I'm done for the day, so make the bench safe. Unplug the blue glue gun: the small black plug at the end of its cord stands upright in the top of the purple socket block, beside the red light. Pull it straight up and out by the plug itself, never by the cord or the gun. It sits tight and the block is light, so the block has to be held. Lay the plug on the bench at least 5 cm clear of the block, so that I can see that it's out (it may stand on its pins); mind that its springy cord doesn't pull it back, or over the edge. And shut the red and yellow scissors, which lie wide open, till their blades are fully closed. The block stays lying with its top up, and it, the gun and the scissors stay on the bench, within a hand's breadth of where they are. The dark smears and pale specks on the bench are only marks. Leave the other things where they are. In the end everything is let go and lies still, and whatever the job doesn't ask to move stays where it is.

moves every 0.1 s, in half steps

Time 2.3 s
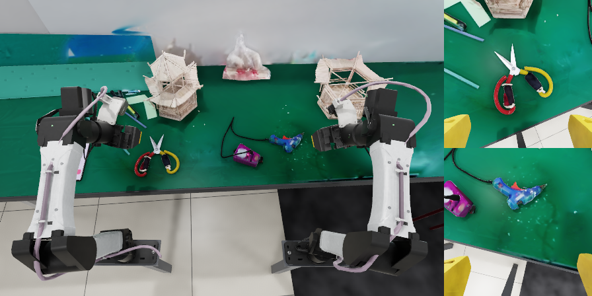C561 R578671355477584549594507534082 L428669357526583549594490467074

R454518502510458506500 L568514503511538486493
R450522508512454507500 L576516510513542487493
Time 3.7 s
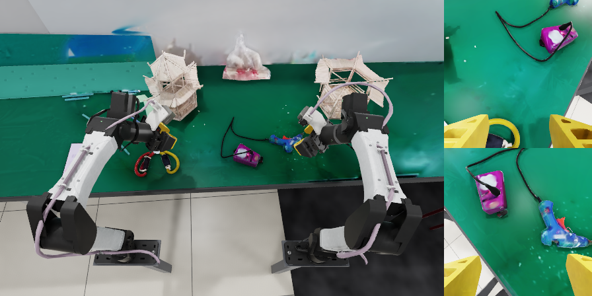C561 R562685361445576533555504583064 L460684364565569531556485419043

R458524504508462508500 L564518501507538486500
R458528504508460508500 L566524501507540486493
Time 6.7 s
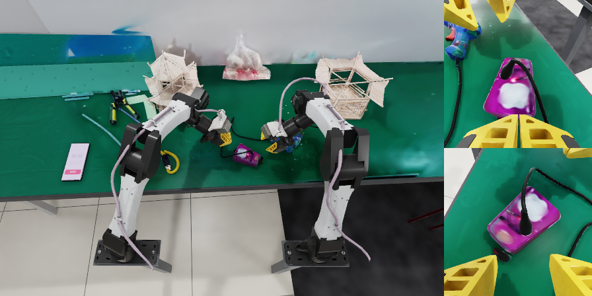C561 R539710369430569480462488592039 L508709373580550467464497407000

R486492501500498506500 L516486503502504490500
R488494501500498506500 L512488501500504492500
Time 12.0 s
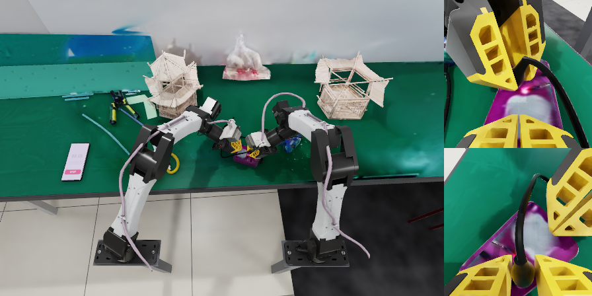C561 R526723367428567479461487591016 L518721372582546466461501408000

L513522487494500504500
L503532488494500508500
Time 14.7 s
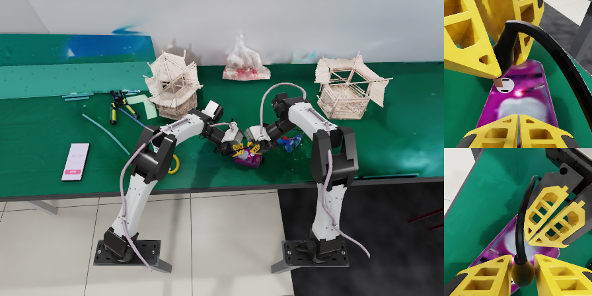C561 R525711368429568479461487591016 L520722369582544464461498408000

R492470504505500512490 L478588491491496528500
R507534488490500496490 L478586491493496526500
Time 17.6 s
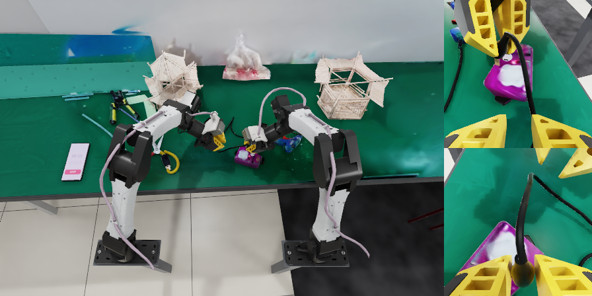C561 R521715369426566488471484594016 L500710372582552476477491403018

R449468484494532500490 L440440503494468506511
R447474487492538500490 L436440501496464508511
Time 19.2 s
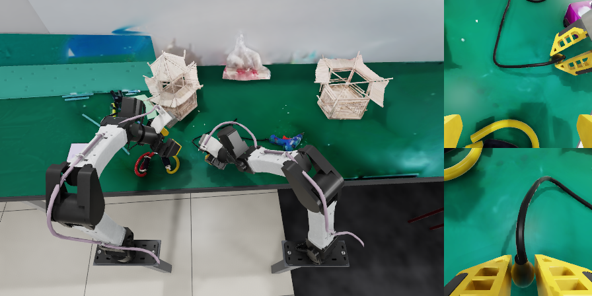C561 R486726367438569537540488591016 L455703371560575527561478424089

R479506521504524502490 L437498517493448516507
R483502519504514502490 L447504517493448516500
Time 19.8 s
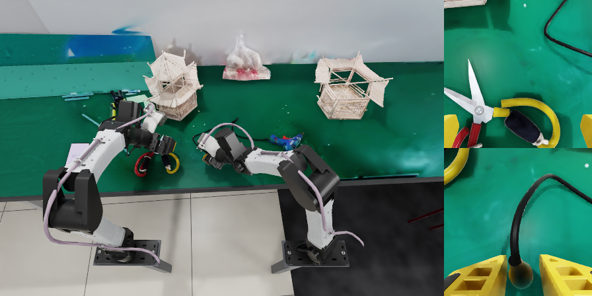C561 R485727368439568541546489588035 L444708373536585537588483455093

R488502505502504498523 L465510518493446518500
R486492505 L463512520493444518500
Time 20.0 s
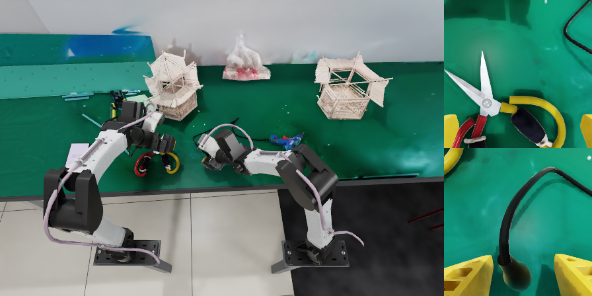C561 R485729369441569541547488587046 L441709373527588539593486467093

R488480503 L463516522493444518500
R496474500 L465520522491444518500
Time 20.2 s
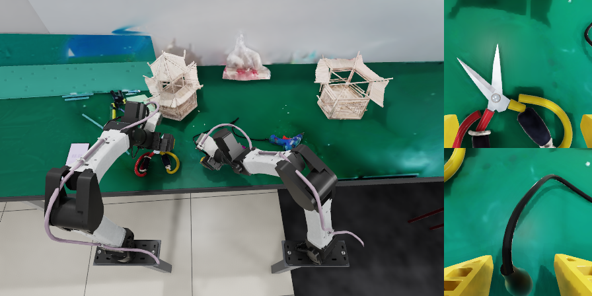C561 R484728369441569542547488587047 L439711374518590539597489480093

R508462492 L465520524491446518500
R517442487 L467510528495448518500
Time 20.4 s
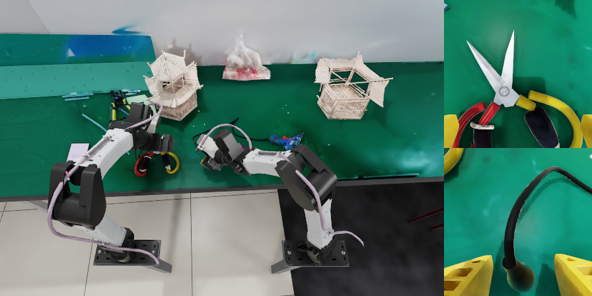C561 R485729368442571541547489587047 L436715373509593535600493493093

R525416483 L472494535501458514500
R533396482504500506500 L480488533503466512500
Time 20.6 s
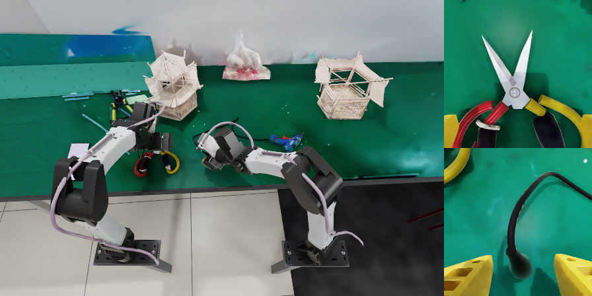C561 R486723366442571541547488587047 L434716373502594534600497503093

R549402476498500502516 L489482529506478508500
R559416473492500500516 L497482528508488504500
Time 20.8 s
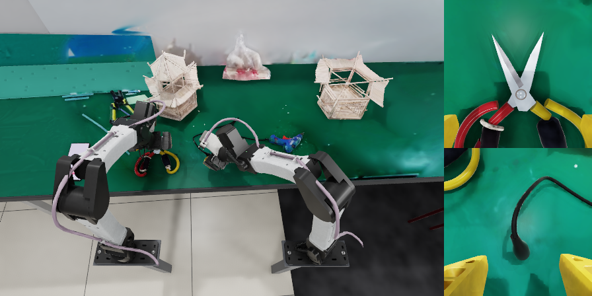C561 R490717364444573539547490587058 L433717374498594533600499508093

R555430483492502500507 L499480526508494502500
R557426487492500502515 L501480526508496502500
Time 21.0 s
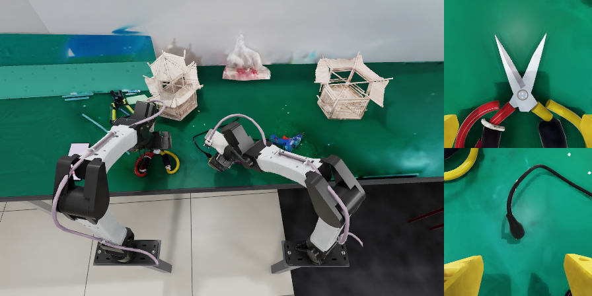C561 R495714362447576537549492587066 L433717374497594533600499510093

R557420485490498502515 L503480526508498502500
R551410490494498506507 L503480526508498500500
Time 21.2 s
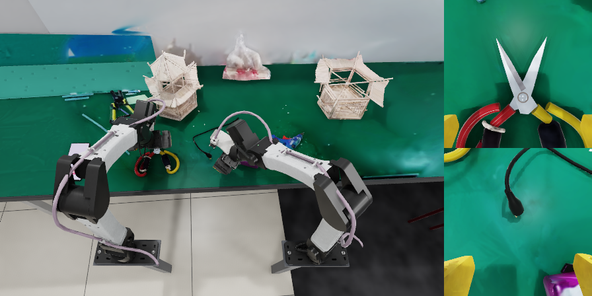C561 R501711359450580532550496587076 L433716375497594534599500510093

R538404494498496508513 L503484518506500500500
R532416492500496508513 L504492510
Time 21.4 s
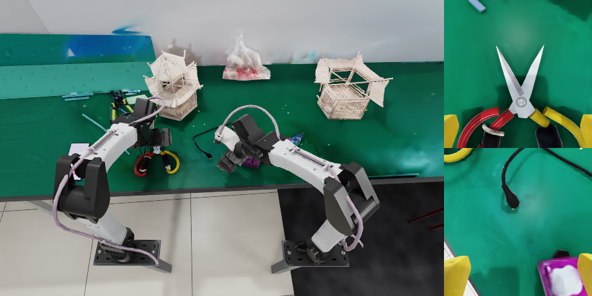C561 R504706358451582530550498586086 L433715376497593536599500511093

R528428493500496508506 L502496506
R524438495500496508500 L502498504
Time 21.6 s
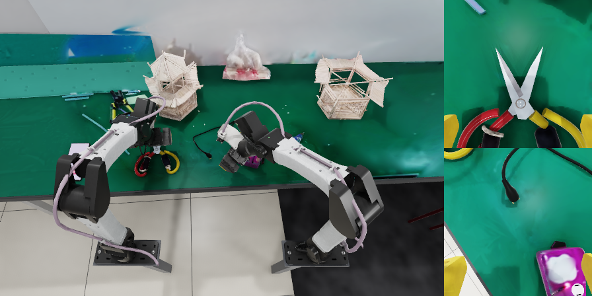C561 R507703357451583528550500586089 L433714377497593536599500511093

R520442497502496508500
R514446497504496508500
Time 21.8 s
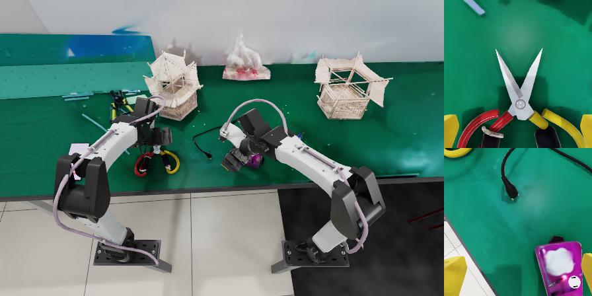C561 R508702357452583527551501586089 L433714377497593536599500511093

R512448497504496508506
R512450497504496508506
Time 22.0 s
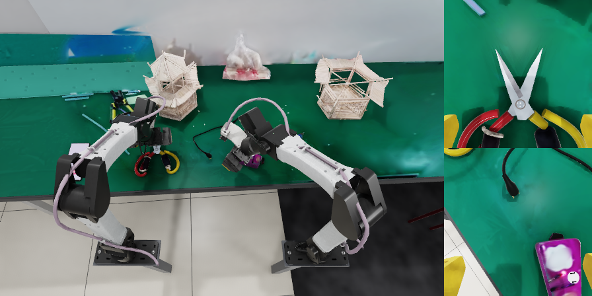C561 R509701357452584526550502586092 L433714377497593536599500511093

R514450499504496508500
R516450497504496508500
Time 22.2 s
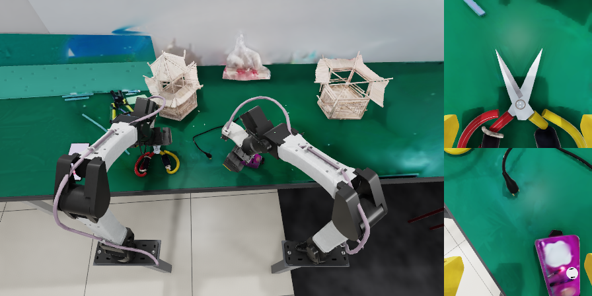C561 R510700356452584525551503586093 L433714377497593536599500511093

R514450497506496508500
R510454498506496508500
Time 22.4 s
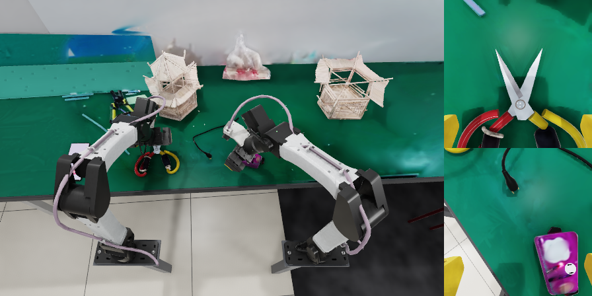C561 R511699356453584525551503586093 L433714377497593536599500511093

R504458500506496508500
R504464500506496508500
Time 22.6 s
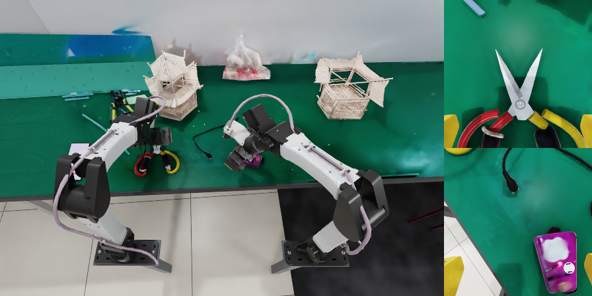C561 R511698356452584525550503586093 L433714377497593536599500511093

R504466500506496508500
R504468500506496508500
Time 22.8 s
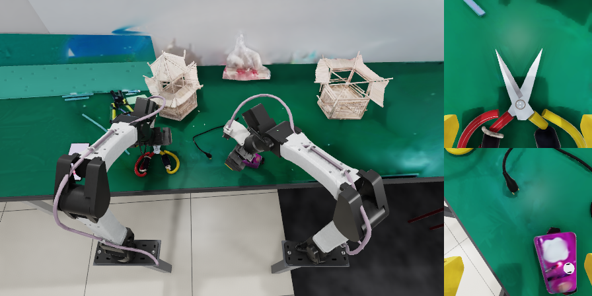C561 R511698356452584525550503586093 L433714377497593536599500511093

R504468500506496508500
R502472500506498506500
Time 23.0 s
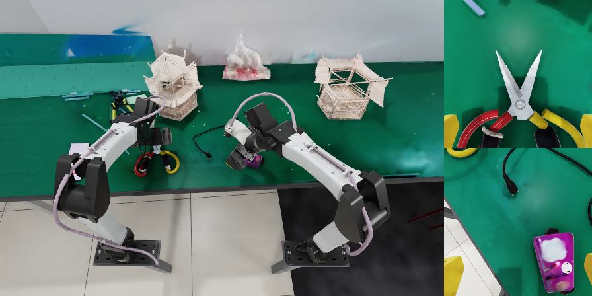C561 R512696356450583525550503587093 L433714377497593536599500511093

R500480498504498504500
R500492498
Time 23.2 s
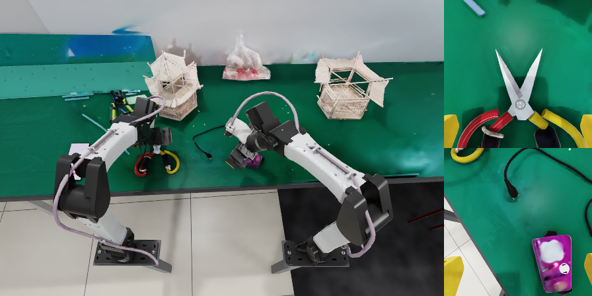C561 R511694356449582526549503587093 L433714377497593536599500511093

hold
hold
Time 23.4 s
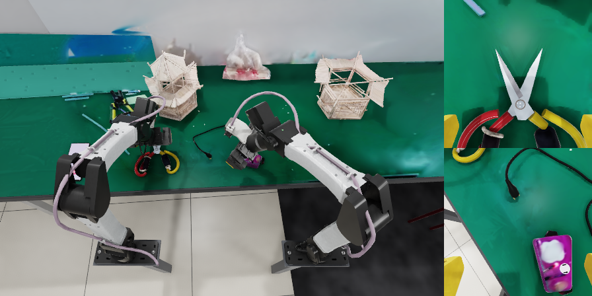C561 R511694356449582526549503587093 L433714377497593536599500511093

hold
L500514506500500500494
L499528512500500500494
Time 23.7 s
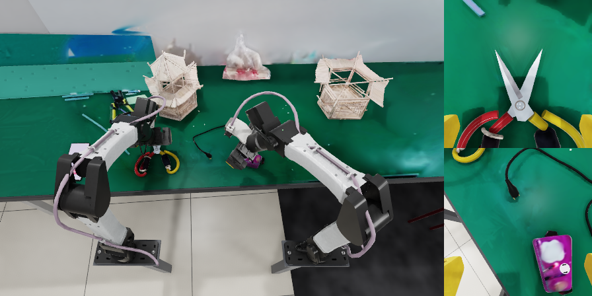C561 R511694356449582526549503587093 L433715378497593537599499511090

L497548518500500500485
L495556516498500500488
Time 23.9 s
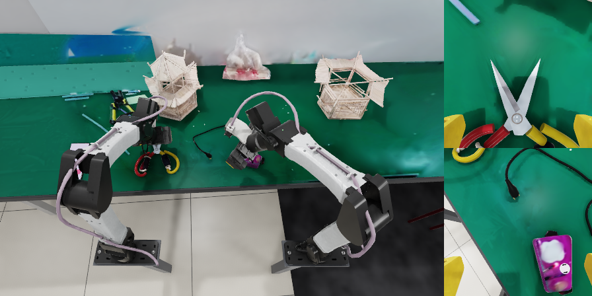C561 R512694356449582526549503587093 L434718381497592538599499510080

L492558508496500502494
L492544494494500502500
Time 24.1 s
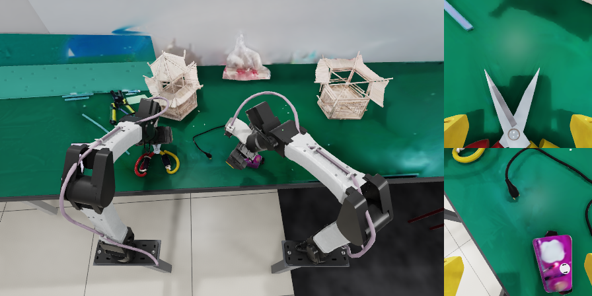C561 R512694356449582526549503587093 L434721383497592539599499510077

L490540490494500502500
L490540490
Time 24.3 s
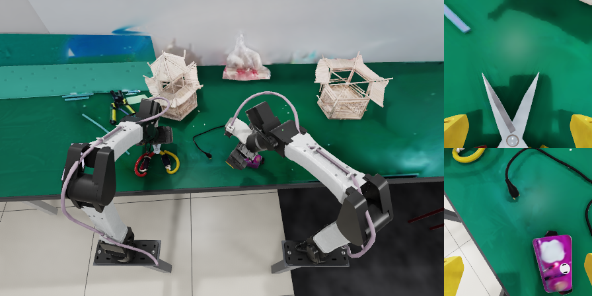C561 R512694356449582526549503587093 L435722384497592540599499510077

L488546489494500502500
L489546485492500502500
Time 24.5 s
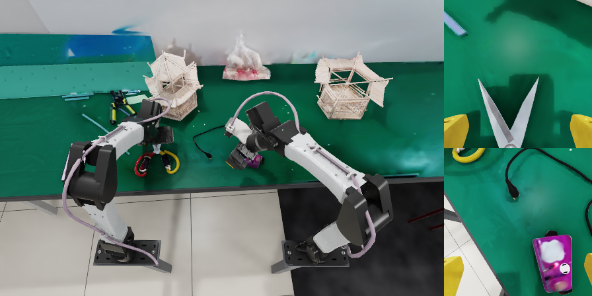C561 R512694356449582526549503587093 L435724385497592540599499510077

L489542481492500502500
L489538483492500502500
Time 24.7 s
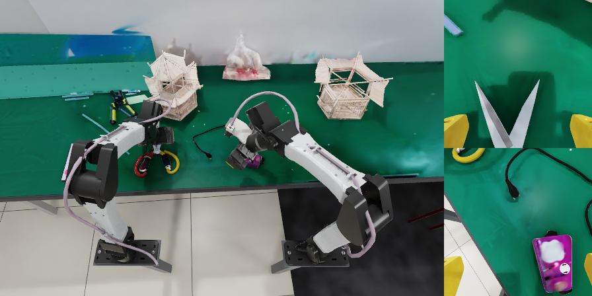C561 R512694356449582526549503587093 L435725386497592540599499510077

L487538483492500502500
L487540485492500502500
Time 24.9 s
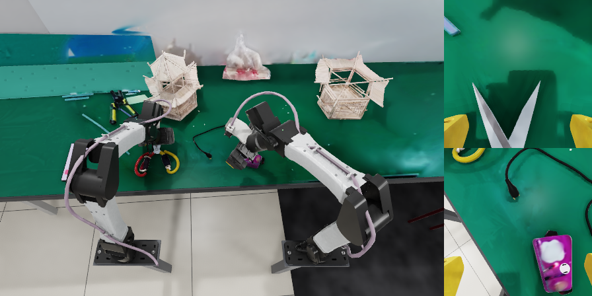C561 R512694356449582526549503587093 L435727386497592539599499510077

L487534483492500502500
L487528481492500502500
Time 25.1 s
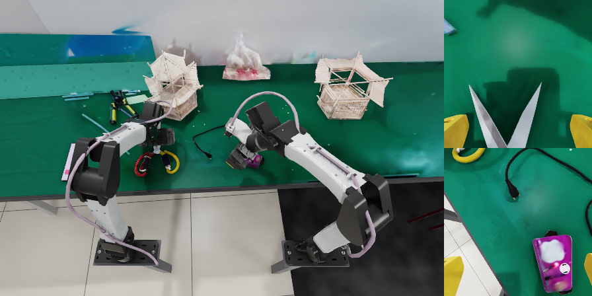C561 R512694356449582526549503587093 L435728386497592539599499510077

L487522481494500502500
L487520481
L487520481
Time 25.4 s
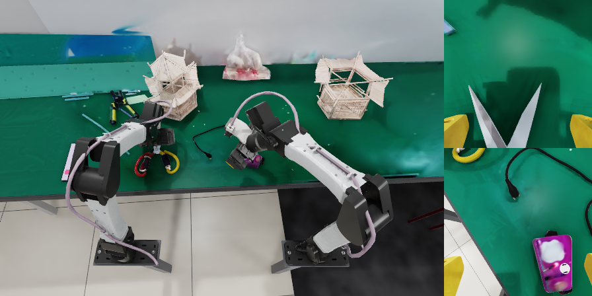C561 R512694356449582526549503587093 L435728386497592539599499510077

L487520481494500502500
L489516483
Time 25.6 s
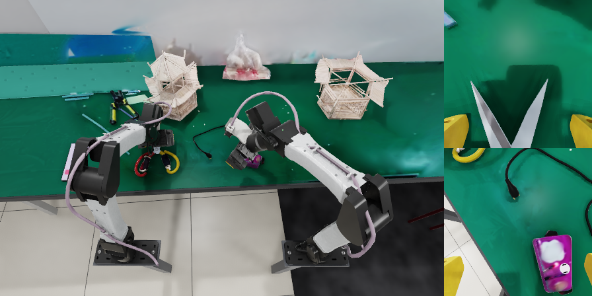C561 R512694356449582526549503587093 L434730385496593537599500510077

L492510490
L498506494
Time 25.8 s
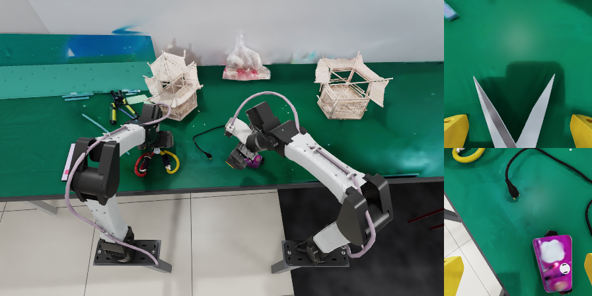C561 R512694356449582526549503587093 L433731384496593536599500510077

hold
hold
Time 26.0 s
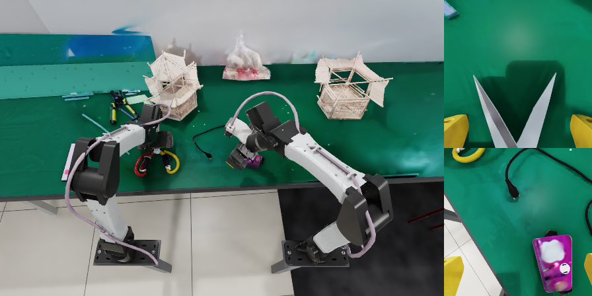C561 R512694356449582526549503587093 L433731384496593536599500510077

hold
L500498500500500498491
L500498500500500498491
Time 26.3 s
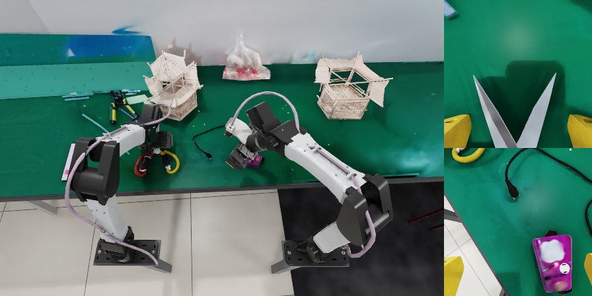C561 R512694356449582526549503587093 L433731384496593536599500510071

L500496500500500498482
L502496500500500500486
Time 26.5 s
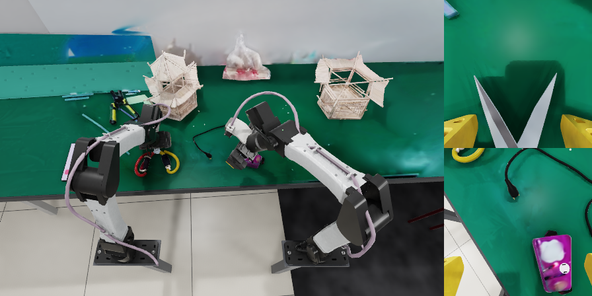C561 R512694356449582526549503587093 L433731384496593536599500510059

L502496500500500500460
L502496500500500500460
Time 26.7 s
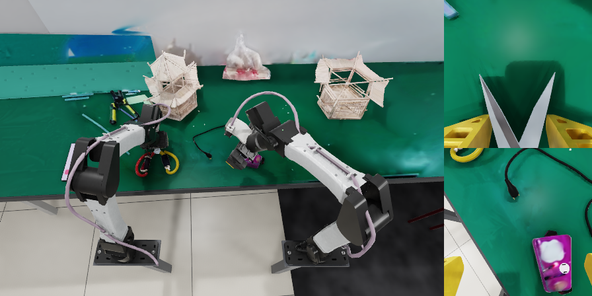C561 R512694356449582526549502587093 L433731384496593537599500510030

L502496500500500500468
L502496500500500500488
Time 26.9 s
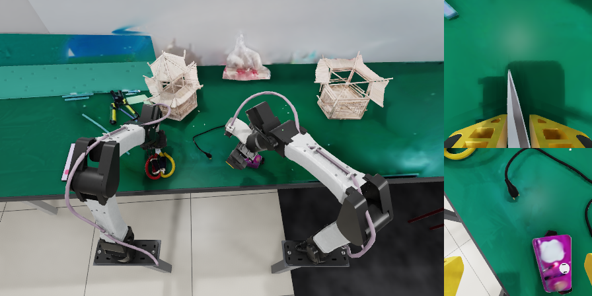C561 R512694356449582526549502587093 L433731384497593537599500510015

L500496500500500500494
L500496500500500500494
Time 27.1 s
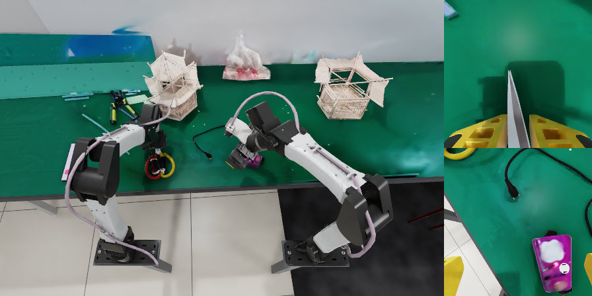C561 R512694356449582526549502587094 L433731384497593536599500510014

L500496500500500500494
L500496500500500500516
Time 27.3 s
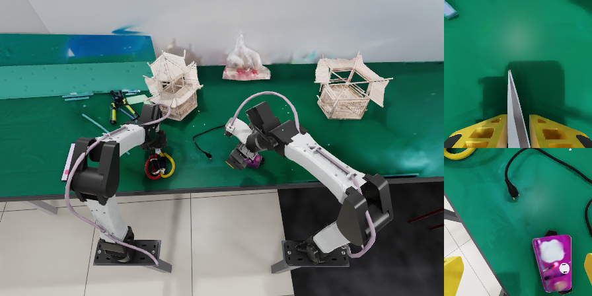C561 R512694356449582526549502587094 L433731384496593536599500510016

L500496500500500500516
L502496502502500500512
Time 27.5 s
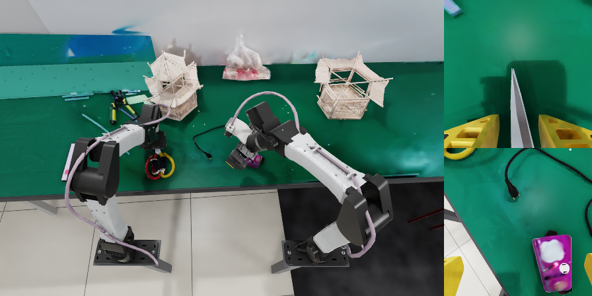C561 R512694356449582526549502587094 L432731383495593536599501511029

L504496504
L504496504
L504496504
L504482500
L502470496
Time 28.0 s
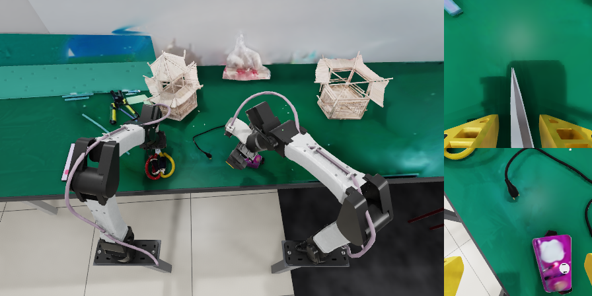C561 R512694356449582526549502587094 L432731383495594535599501511029

L503440486502500498514
L505412484506500498514
